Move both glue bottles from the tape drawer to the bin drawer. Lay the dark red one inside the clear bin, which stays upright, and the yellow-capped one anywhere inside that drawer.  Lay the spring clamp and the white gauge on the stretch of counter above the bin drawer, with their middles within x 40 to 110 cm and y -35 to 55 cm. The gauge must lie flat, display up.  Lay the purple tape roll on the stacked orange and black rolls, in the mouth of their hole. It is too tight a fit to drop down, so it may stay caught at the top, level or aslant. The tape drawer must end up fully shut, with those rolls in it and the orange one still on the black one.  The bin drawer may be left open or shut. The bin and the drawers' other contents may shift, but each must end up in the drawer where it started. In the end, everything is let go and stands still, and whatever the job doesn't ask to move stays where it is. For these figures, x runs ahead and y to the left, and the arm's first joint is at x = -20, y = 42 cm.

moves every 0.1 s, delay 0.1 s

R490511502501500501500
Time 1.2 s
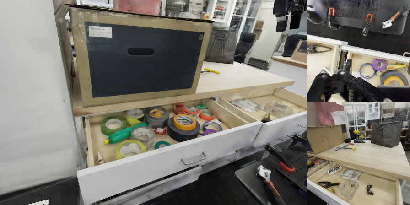C529 R599501367524596485418512444088e671430298

R480523504501501502500
R476528504502501502500
R470534504501502503500
R467536504501502503500
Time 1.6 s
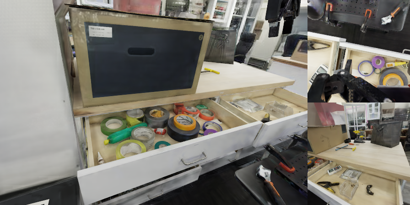C529 R595508369523597487418512444088e670430301

R465538504502503504500
R472528502501503503500
R472529502501503504500
R470529502501503504500
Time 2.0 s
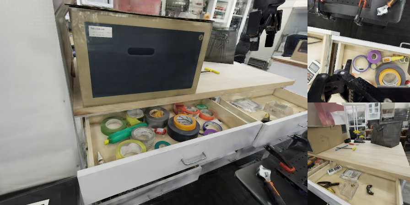C529 R587517371520597489417511445088e665429306

R466534503502503505500
R473527501501502503500
R472529501501502503500
R471530503501503504500
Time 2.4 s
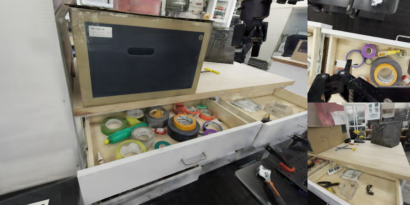C529 R579526372517598490416509446088e661429311

R467534505502503504500
R474527503501502503500
R473529504502502502500
R472530506502502503500
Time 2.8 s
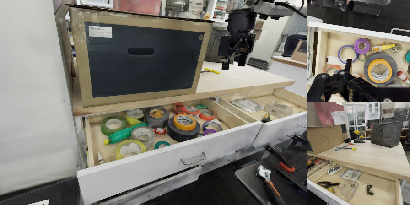C529 R571535373513599490415506447088e656429316

R468534507503502503500
R475527507503502502500
R473528507503502501500
R470529508503502502500
